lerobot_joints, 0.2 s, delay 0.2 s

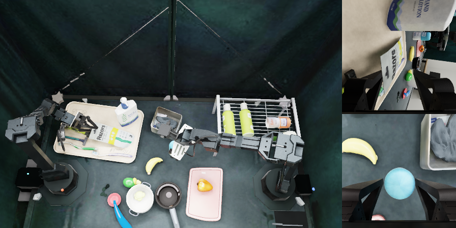R joints -19 12 12 -2 44 4, 142 -18 80, 13 35 -93, 94 -35 0, 54. L joints 102 6 45 129 -87 58, 215 343 75, -29 -86 -43, -14 -40 90, 54. Camera -297 3 1304, 44 0 -90, 3 -100 1
{"right_j1.pos": -19.5, "right_j2.pos": 11.8, "right_j3.pos": 12.3, "right_j4.pos": -1.6, "right_j5.pos": 44.4, "right_j6.pos": 4.4, "right_grip.pos": 98, "left_j1.pos": 101.8, "left_j2.pos": 6.5, "left_j3.pos": 45.1, "left_j4.pos": 128.7, "left_j5.pos": -86.7, "left_j6.pos": 57.5, "left_grip.pos": 97}

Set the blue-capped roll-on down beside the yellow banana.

{"right_j1.pos": -19.7, "right_j2.pos": 7.3, "right_j3.pos": 11.8, "right_j4.pos": -1.4, "right_j5.pos": 49.4, "right_j6.pos": 4.6, "right_grip.pos": 100, "left_j1.pos": 99.7, "left_j2.pos": 2.8, "left_j3.pos": 45.5, "left_j4.pos": 133.5, "left_j5.pos": -79.3, "left_j6.pos": 53.7, "left_grip.pos": 100}
